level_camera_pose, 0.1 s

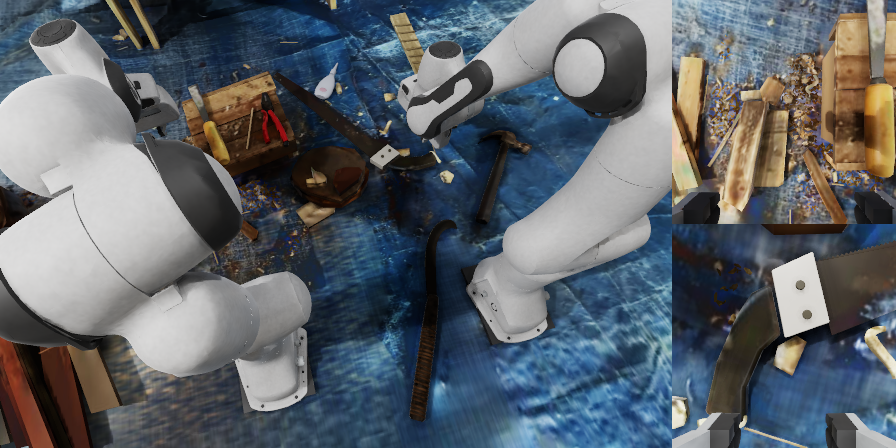R 236 867 669, 0 100 0, -48 0 88, 47. L -434 673 501, -2 100 6, 91 0 41, 75. Camera 970, 0 92 40, 100 0 0
R559717417500600500452500588047 L392668375498600506591500541075

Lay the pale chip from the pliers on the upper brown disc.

R558717419500600500453500588047 L392668375498600506591500541078
